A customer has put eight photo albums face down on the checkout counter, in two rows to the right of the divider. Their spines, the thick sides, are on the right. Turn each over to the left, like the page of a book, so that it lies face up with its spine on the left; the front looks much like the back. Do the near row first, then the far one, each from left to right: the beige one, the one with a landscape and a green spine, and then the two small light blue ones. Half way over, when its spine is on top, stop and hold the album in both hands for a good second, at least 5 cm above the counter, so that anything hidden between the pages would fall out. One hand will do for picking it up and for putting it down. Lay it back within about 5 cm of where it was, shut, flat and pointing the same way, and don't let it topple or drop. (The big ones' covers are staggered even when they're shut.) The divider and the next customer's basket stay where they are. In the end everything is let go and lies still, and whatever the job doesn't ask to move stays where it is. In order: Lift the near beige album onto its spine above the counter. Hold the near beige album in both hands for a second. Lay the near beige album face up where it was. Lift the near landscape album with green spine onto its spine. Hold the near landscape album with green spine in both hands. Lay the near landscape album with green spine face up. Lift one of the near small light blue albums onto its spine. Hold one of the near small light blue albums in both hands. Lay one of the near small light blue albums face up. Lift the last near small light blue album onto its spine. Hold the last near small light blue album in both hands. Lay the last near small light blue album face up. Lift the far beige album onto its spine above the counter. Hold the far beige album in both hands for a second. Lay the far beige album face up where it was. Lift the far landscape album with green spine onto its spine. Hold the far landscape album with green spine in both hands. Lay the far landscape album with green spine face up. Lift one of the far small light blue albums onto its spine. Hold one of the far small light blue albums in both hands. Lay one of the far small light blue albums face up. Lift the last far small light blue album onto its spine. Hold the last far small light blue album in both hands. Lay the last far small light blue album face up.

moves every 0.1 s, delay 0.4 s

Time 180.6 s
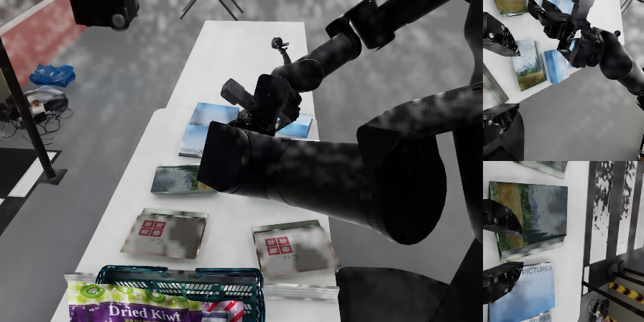C539 R480665473432568527525486596038e588593504 L520623407536560571589500455069e548546303

R513509512474534520500e510520465
R511508510475533521500
R511510508474533522500
R511511513474534521500
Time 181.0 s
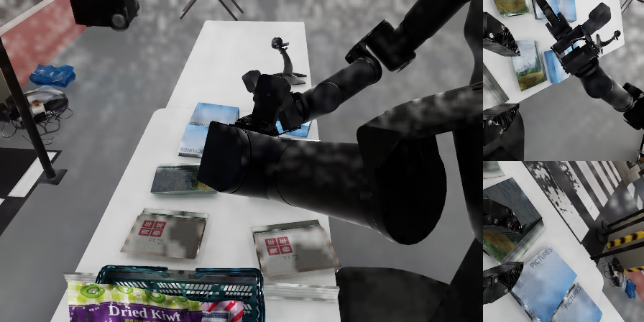C539 R484663478430559539568540561038e600606491 L520623407536560571589500455069e548546303

R511523514474534523500e491507449
R510532514475533525500e489502449
R507522508487520514500
R505509504495509505500
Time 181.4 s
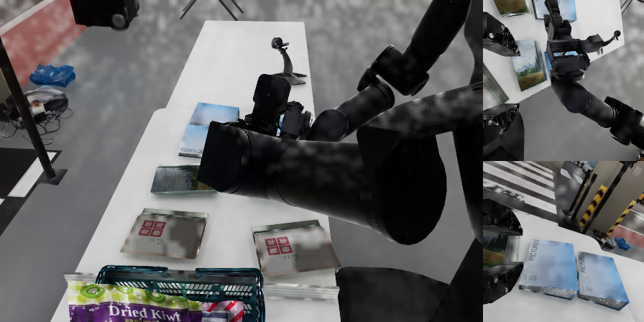C539 R487665482433553551564576505038e602612473 L520623407536560571589500455069e548546303

R503503503
hold
R501502499
hold
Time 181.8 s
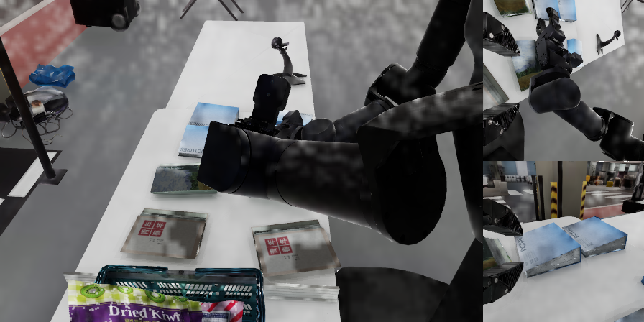C539 R489673485437550559543586473038e600614459 L520623407536560571589500455069e548546303

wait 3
R500510500500500500485
R500520501500500500485
R500525502500500499489
R499524503e487497505
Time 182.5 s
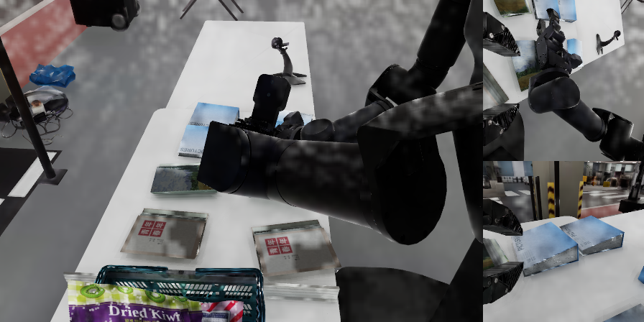C539 R489673486437550559542586472038e600614457 L520623407536560571589500455069e548546303

R497517504e486497509
R493508505
R491502505501499500495
R491501506500500500495
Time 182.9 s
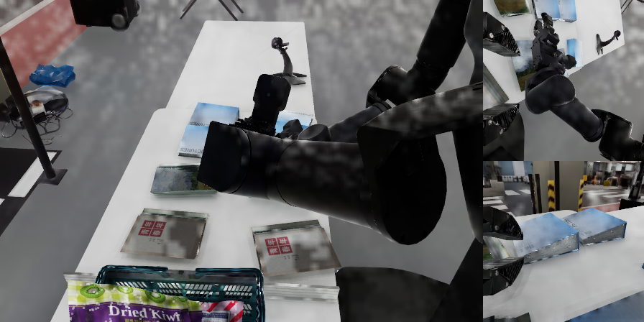C539 R490683486438551559543586471025e597613457 L520623407536560571589500455069e548546303

R491500507500500500494e488496512
R492500507e487496514
R495500504501499500480
R499501500500500500481
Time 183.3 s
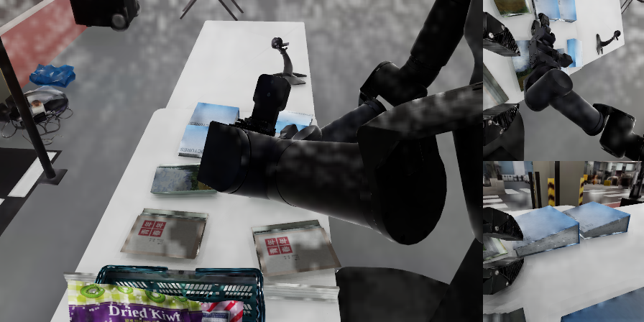C539 R488686488437551559543586472023e594612458 L520623407536560571589500455069e548546303

R500501499500500500488
R501502499500500500495
R501498497500500500495e496498510
R500494496500500500495e496498514
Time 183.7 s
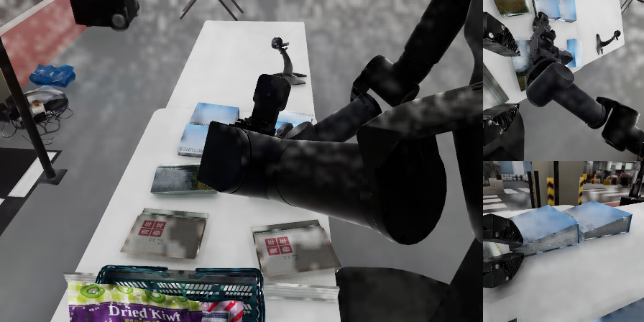C539 R486686490437551559543586472008e590611462 L520623407536560571589500455069e548546303

R498486494
R496481493
R496478494
R498478494
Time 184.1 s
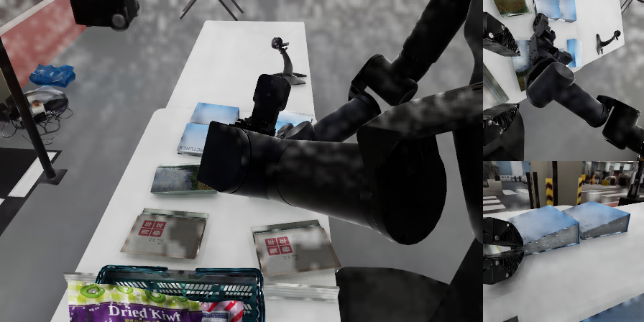C539 R487686490438551560543586471005e590611463 L520623407536560571589500455069e548546303

R495482498500499501514
R492488501500499501511
R494493503500500501509
R496496500
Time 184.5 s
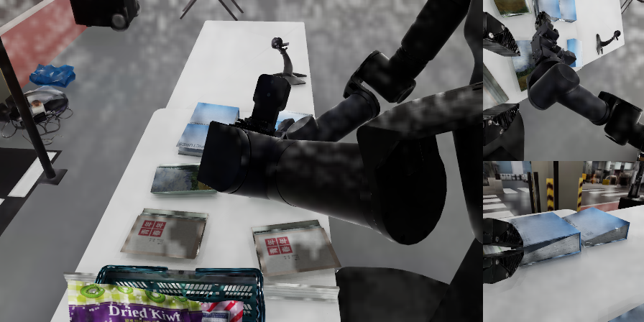C539 R486679488438551560543586472003e589610467 L520623407536560571589500455069e548546303

R498497500
R498497500e497498504
R499498500
R498497500
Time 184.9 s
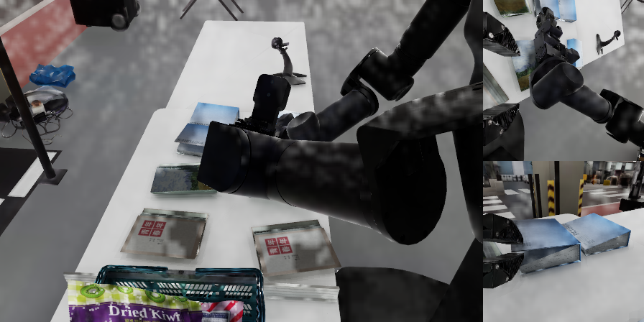C539 R485676488438551559543586471013e589610468 L520623407536560571589500455069e548546303

hold
hold
hold
hold
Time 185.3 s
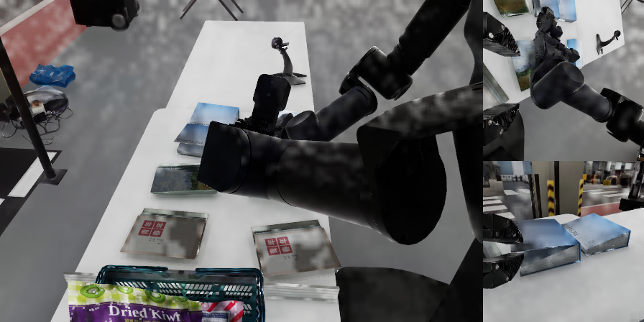C539 R485676488437551559543586471013e588610469 L520623407536560571589500455069e548546303

hold
R498500505497493504514
R497500511494485509514
R500503518494486509511
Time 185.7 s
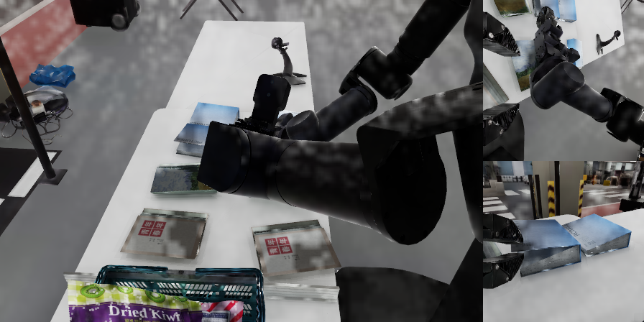C539 R484676488437551559543586471013e590610471 L520623407536560571589500455069e548546303

R499506515494488508505
R492507510496494505500
R490509513e490495508
R492506504499500500472e487495504
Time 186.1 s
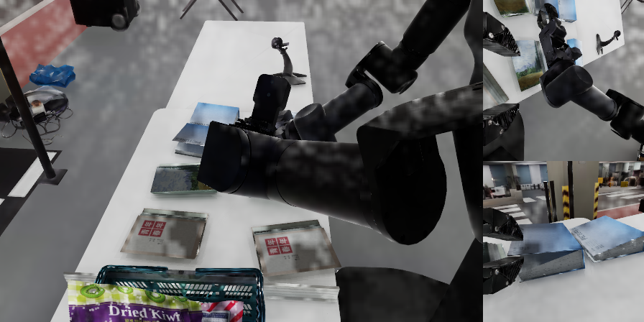C539 R482675490426548547539588472024e595610478 L520623407536560571589500455069e548546303

R496500502501499500472
R502501499500500499481
R505503497500500499490
R505499497500500499490
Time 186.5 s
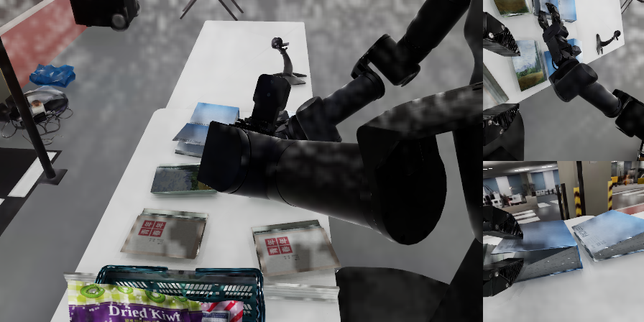C539 R479678494420545539536589471019e599608486 L520623407536560571589500455069e548546303

R505496497499500499491
R506488496509495497491e497493514
R508482495519490495491e492489519
R507480492524487495493
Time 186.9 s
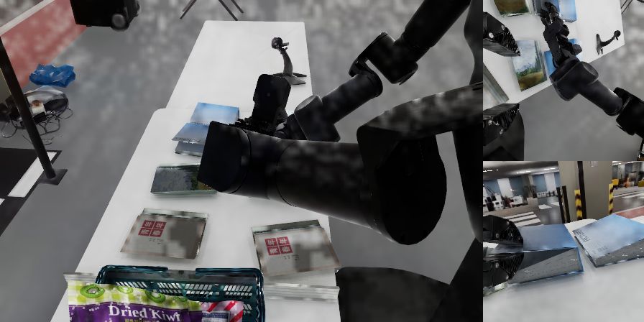C539 R479677494420544540535589472010e598608487 L520623407536560571589500455069e548546303

R506481490524485497500
R506479492525483500500
R507479494526482502500
R507480493526481502498
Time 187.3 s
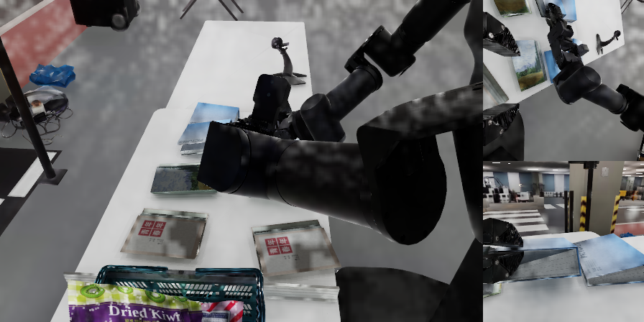C539 R482669493418540541542591496003e597604493 L520623407536560571589500455069e548546303

R506481494526481502498
R507480495526481503498
R508481495526481504498
R511482494525481505498
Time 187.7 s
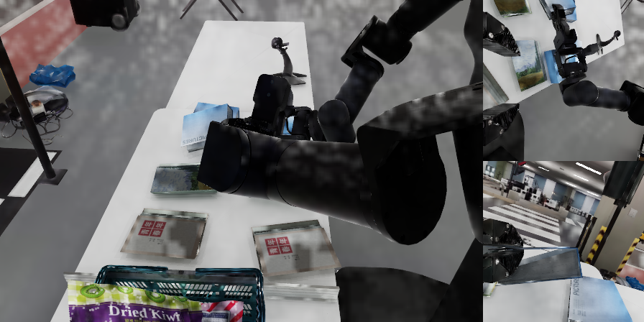C539 R484662491409527532538586534002e596600500 L520623407536560571589500455069e548546303

R514484492525480505498
R521488488522479506498
R526492486519479507498
R536497478514477508498
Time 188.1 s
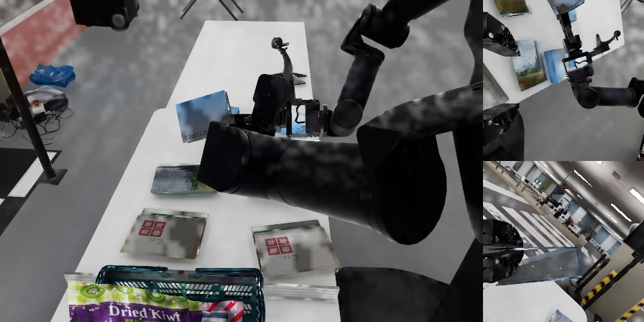C539 R487652487401512510516565574002e596592509 L520623407536560571589500455069e548546303

R543502475511476509498
R548506472510476510498 L500500502500500500512
R549506472509475510498 L500499504500500500512
R549506471509475510498 L500499505500500500510
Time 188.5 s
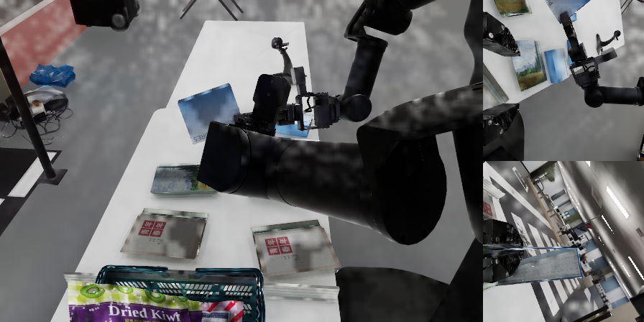C539 R498647479402502480482543589002e599588514 L520623407536560571589500455069e548546303

R548505472509476510498 L500499505
R548505470509475510498 L499499505
R548505471509475510498 L499499504
R547505472509475511498 L499499504
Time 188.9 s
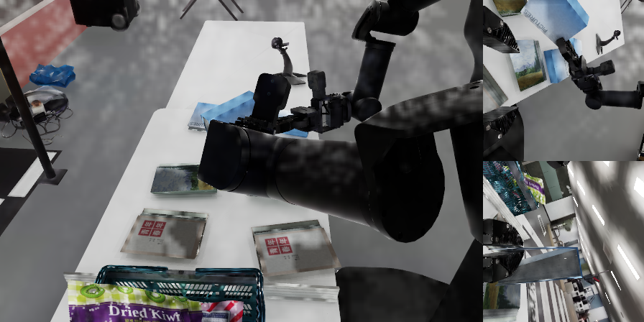C539 R518648466417493445445526580002e603590514 L520623408536560571589500455079e548546304

R547505471509475511498 L499499504
R526503484505486506498 L499499503
R505501497502497502498e504501500
Re505501501
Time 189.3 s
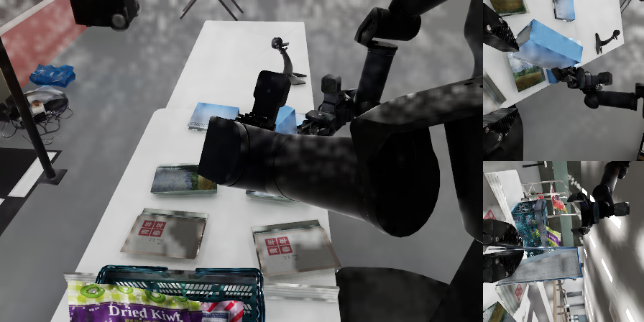C539 R538650452444491417417507555002e604593511 L521622409537560571589500455080e547546305

R498499502
R498499501
hold
hold
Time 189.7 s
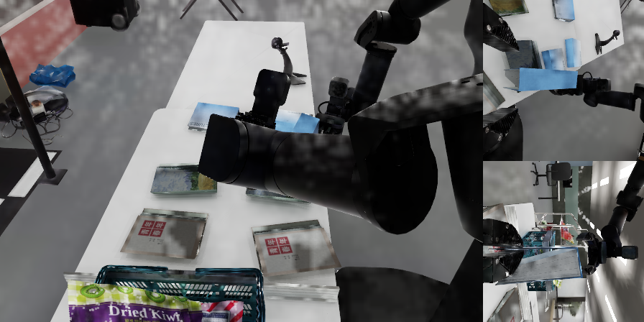C539 R545651448456492410410500544002e604594510 L521622410537560571589500455080e547546305

hold
L505509511
L510518522
L513518519
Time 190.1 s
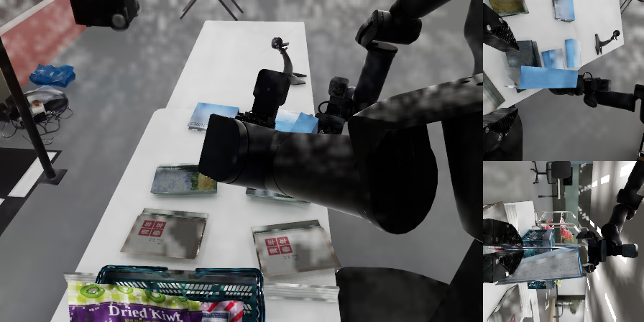C539 R545651448455492411411500545002e604594510 L520622410536560571589500455080e546546306

L512519517
L512522521
Re507501500 L513518518
Re508501500 L512518517
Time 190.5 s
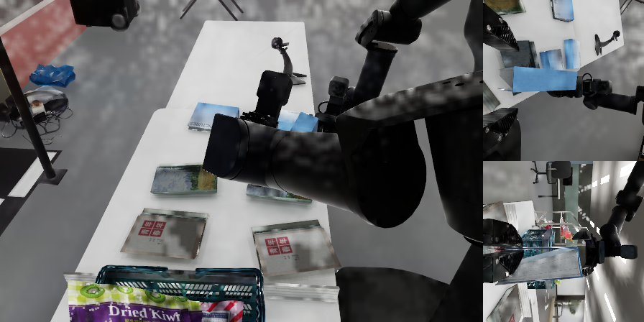C539 R545650448455492411411499545002e605594510 L522626416536560572589500455080e545548309

R499499503 L511522521
L513519518
L507511508500500499460
L502506502500500500460
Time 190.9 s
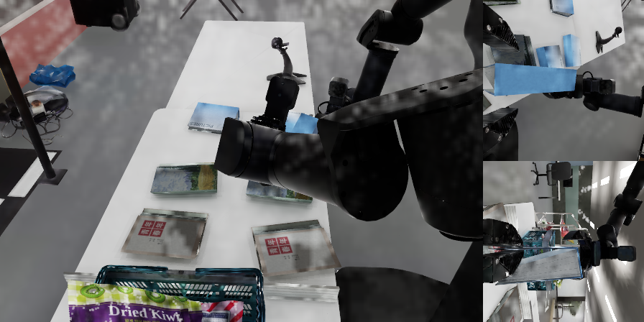C539 R545650448455492411411500545002e605594510 L526633424535560572590500455080e543553315

L502504502500500500460
L502503502500500500476
L503502501500500500485
L503501500500501500485
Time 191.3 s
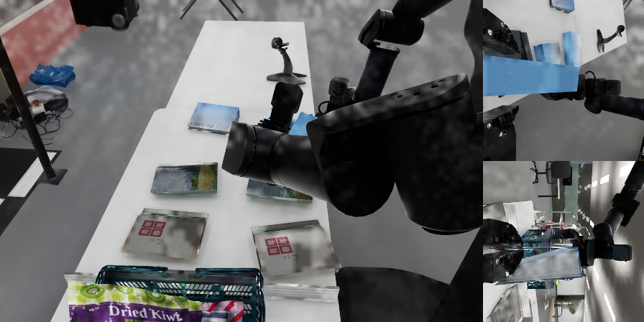C539 R545650448455492411411499545002e606594510 L530638429536560572589500455055e542556318

R499499500499500500514 L504501500500501499485
R500500501499500500507 L504501500
R504501508500500500505 L504501500
R508502517 L505501501
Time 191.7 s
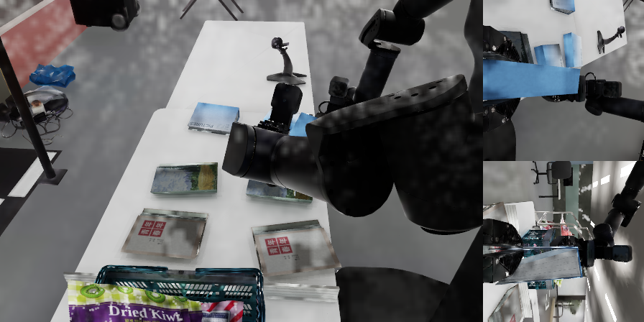C539 R545651448455493411411500545002e607594510 L529638430535560572590500456046e542556319

R507498521504500498540 L503500500
R506495520506500497540
R499482514510500495540e502452539
R494474505514500493540
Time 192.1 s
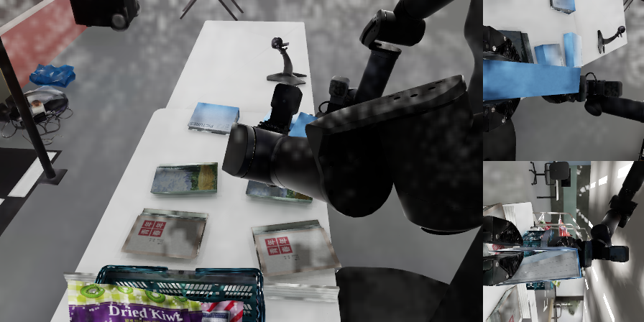C539 R546650451456491411411500545008e607592512 L530639430536560572589500455045e542556319

R490465506515500493530
R490464502514499493518
R489475490511499495507
R487485482506499497500
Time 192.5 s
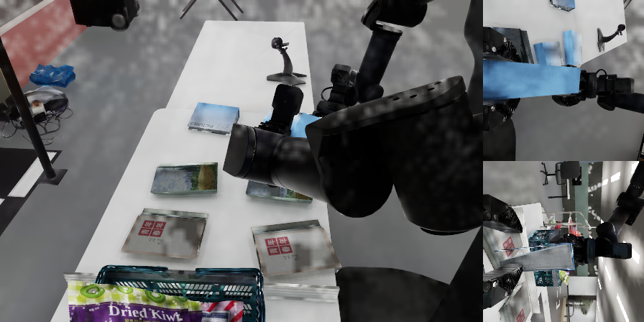C539 R547646456455504411411500545051e609581520 L530639430537560572589499455044e542556319

R492494484502499498500
R494500489
R496505490
R496504489
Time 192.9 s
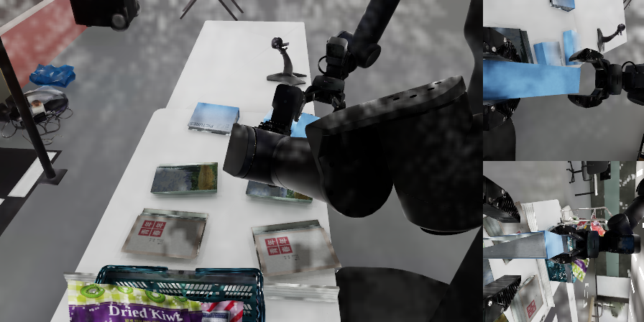C539 R542636454457525413411500545075e611558532 L530639430537559572589499455044e542556319

R496504492
R497504493
R498504494
R499503495
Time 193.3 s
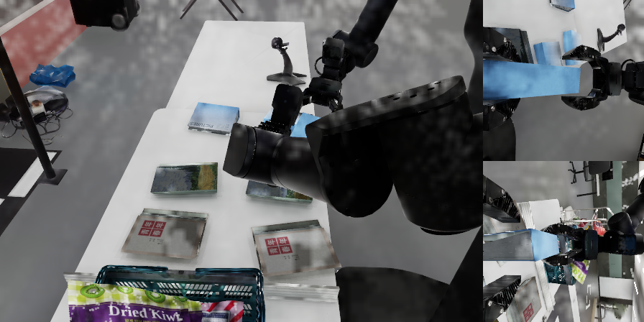C539 R539636449456526414411500545075e610558532 L530639430537559572589499455044e542556319

R499503496501500500460
R499503496501500500460
R500503497500499499460
R500502498500500499478
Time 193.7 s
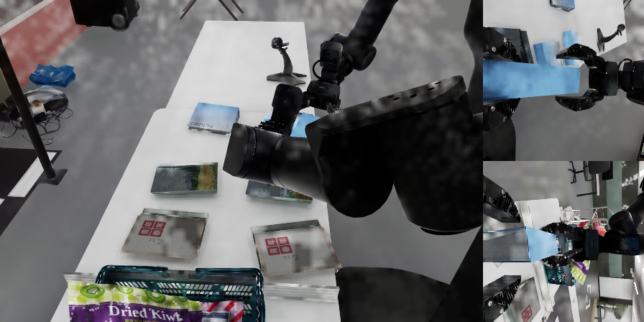C539 R538636447456526414411500545075e609560531 L530639430537559572589499455044e542556319

R499502500500500499488 L502500501
R500502500500500499488 L503500501
R500502500500500500488 L503500501
L503500501
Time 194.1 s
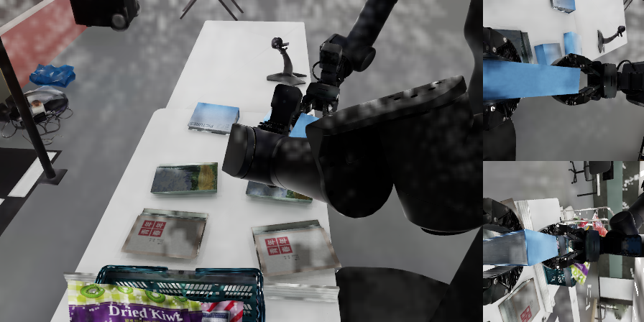C539 R537637445457526414411500545040e609560531 L529639429536560572590500455044e542556319

L502500501
L502499502
L502499502
L502499501
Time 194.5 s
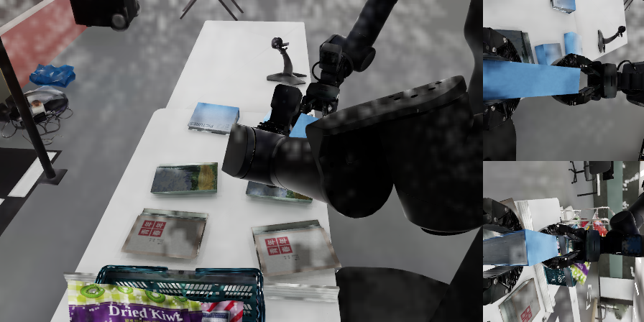C539 R537637445457526414411500545040e609560531 L529639429536560572590500456044e542556319

L502499501
L502499501
L502499501
L502499501
L502499501
L502499501
L502499501
L502499501
L502499501
L502499501
L502499501
L502499501
L502499501
L502499501
L502499501
L502499501500500500538
L502499501500500500538
L499501499500500501531
L494503497499499501514
L495504497
L497503498
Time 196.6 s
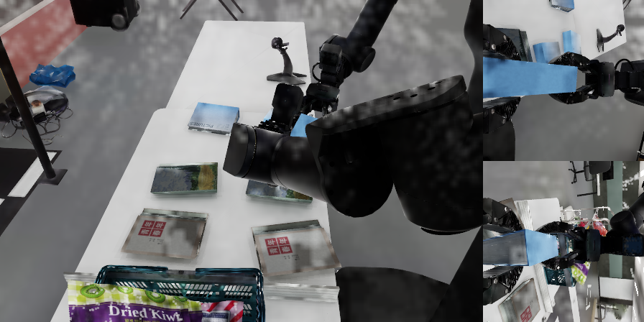C539 R537637445457526414411500545040e609560531 L531638430537559572589499455058e542556319

L499501499
hold
hold
L493490486
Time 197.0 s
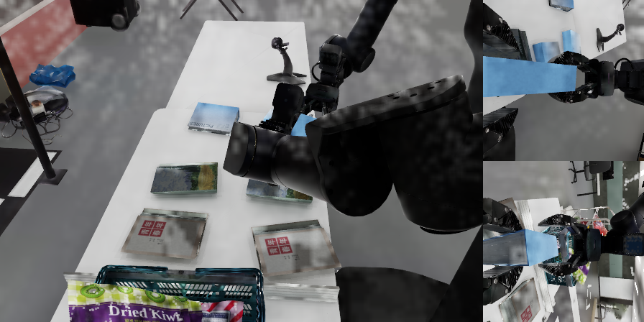C539 R537637445456526414411500545040e609561531 L530638430537559572589500455081e542556318

L487478473
R490502509506502501490 L482471468
R479505517511504503490 L485471470
R460505529519507507490 L485471470
R450507535524510508490 L484471469
R445504540526511509490 L491482483
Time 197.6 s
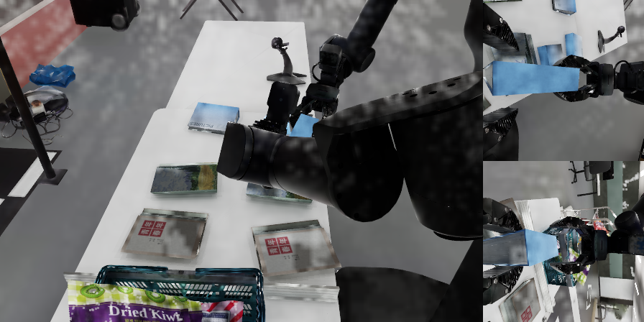C539 R537638446456528414411499545040e609560531 L527634423536560571589499455081e543553314

R446504537526510509490 L497493496
R445504538527510509490 L502498502
R445504537526509509490 L501498501
R445504535526509510490 L501498501
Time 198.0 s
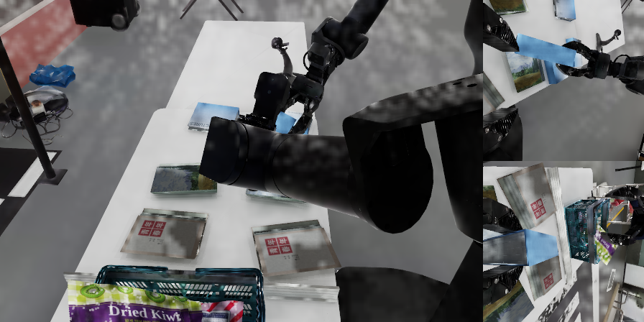C539 R522644460444548432417479552040e609555532 L520623410536560571589500455081e546547306

R445505537526510509490 L501498501
R446505536526510509490 L501499501
R444505539527510509490e459518483
R446510538526510509490e455520477
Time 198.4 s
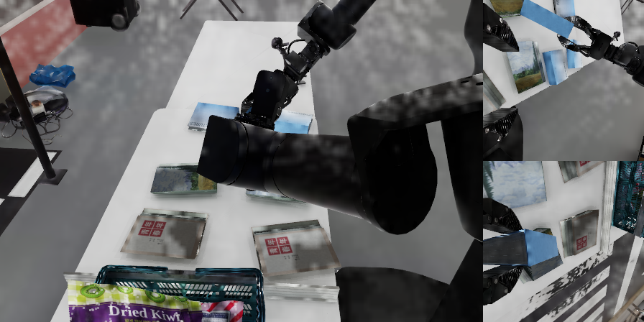C539 R499649479429563468431446548040e603556531 L520622410536560571589500455081e547546305

R448513538526510508490
R467522525517507505490
R483528513508503503490
R495534508503501501490
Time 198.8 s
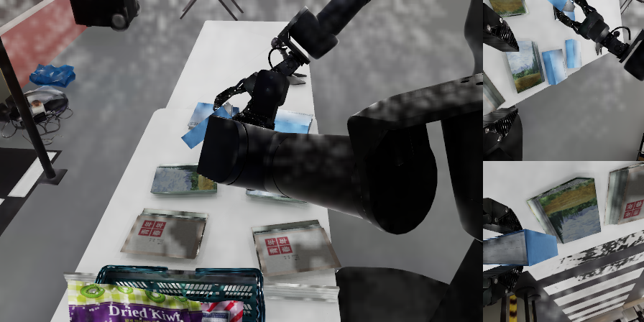C539 R480653493421561499442426534040e592563526 L520622410536560571589500455081e547546305

R499535504
R500524502501500500514
R499515502501500500512
R499511502501500501522
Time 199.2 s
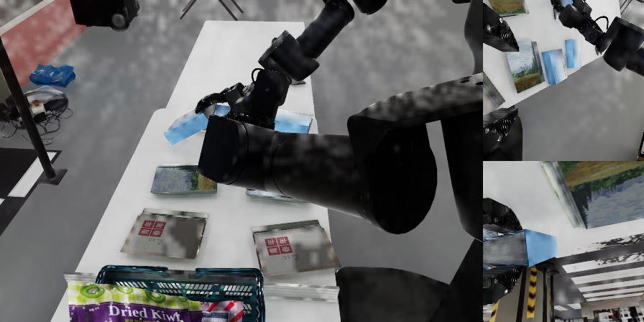C539 R468664502418554517450417523040e580573516 L520622410536560571589500455081e547546305

R502515501500500500516
R502518501500500500523
R500518502501501500516
R500518502501500500517
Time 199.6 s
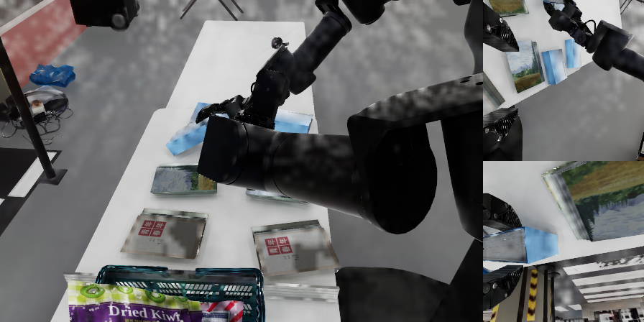C539 R468672503417554517450416522053e578578512 L520622410536560571589500455081e547546305

R500518501500500500511
R499515502500498489514
R497512499500496478510
R500500500500500500507
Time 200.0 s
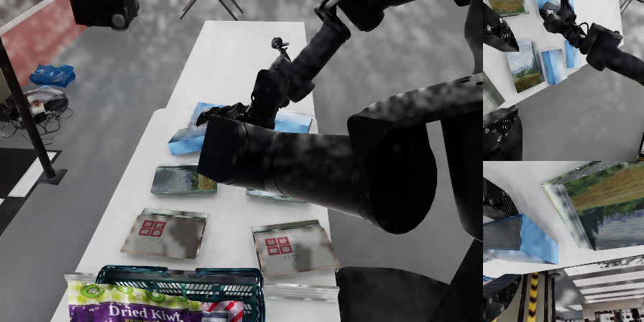C539 R469678503418554517450417522074e577581509 L520622410536560571589500455081e547546305

R500500500500500500500
R514518497499499491500
R500503500500499495500
hold
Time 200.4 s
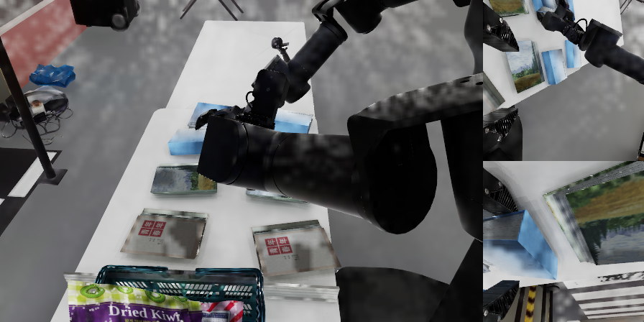C539 R465678503418555517448417522088e575582507 L520622410536560571589500455081e547546305

hold
hold
hold
R501489500497499498500
